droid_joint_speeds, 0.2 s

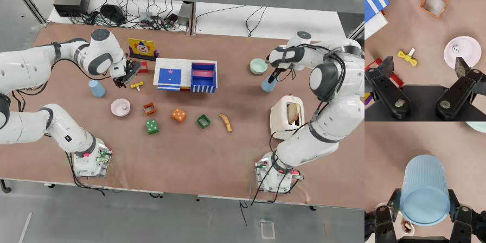R joints 20 8 -21 -134 6 142 -57, 518 -531 128, 0 0 -100, 80 -60 0, 60. L joints -42 -31 8 -155 4 133 84, 332 314 257, 10 -10 -99, -86 49 -13, 85. Camera -292 -4 1190, 40 2 -92, 8 -100 2

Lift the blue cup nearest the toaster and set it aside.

[-0.02, 0.11, 0.03, 0.00, 0.07, 0.10, -0.05, 0.77, 0.21, 0.03, 0.02, 0.07, 0.03, -0.15, -0.21, 0.00]
